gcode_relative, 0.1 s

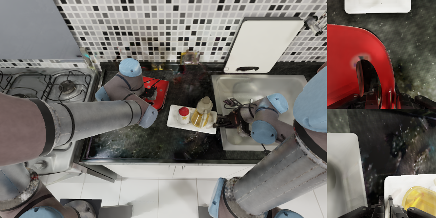R 415 -259 160, 8 50 -86, 15 85 50, 8. L 492 125 190, 0 0 -100, -97 23 0, 26. Camera 74 -4 948, 48 1 -87, 1 -100 -1

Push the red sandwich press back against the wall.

T1 G91 G1 X0.0 Y0.0 Z0.0 A0.0 B0.0 C0.0 S0.0
T2 G91 G1 X5.0 Y-3.5 Z0.2 A0.0 B0.2 C0.6 S0.0
